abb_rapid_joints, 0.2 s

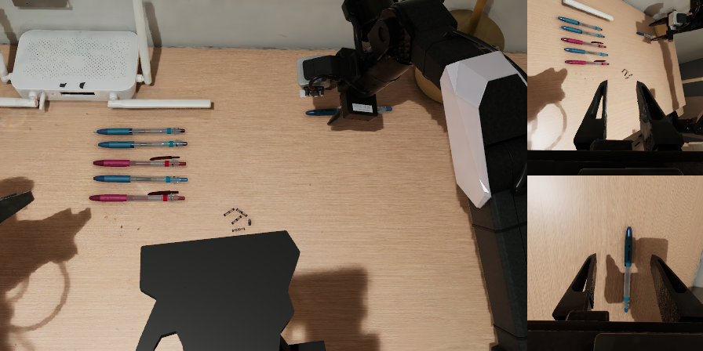R joints 12 140 -124 52 16 -75, 485 -184 62, 18 34 -92, 98 -6 17, 54. L joints 6 78 -32 -14 -43 -17, 299 234 217, 60 -65 -47, -25 -71 65, 30. Camera -11 7 851, 44 -8 -90, -13 -99 3
T_ROB_R: MoveAbsJ [11.6,140.3,-124.1,52.2,16.4,-74.9], vmax, fine, tool0;
T_ROB_R: g_MoveTo 54.0;
T_ROB_L: MoveAbsJ [6.1,78.0,-31.5,-14.0,-42.6,-16.9], vmax, fine, tool0;
T_ROB_L: g_MoveTo 29.7;

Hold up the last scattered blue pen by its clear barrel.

T_ROB_R: MoveAbsJ [9.1,141.9,-127.4,54.5,17.1,-77.0], vmax, fine, tool0;
T_ROB_R: g_MoveTo 54.7;
T_ROB_L: g_MoveTo 30.1;
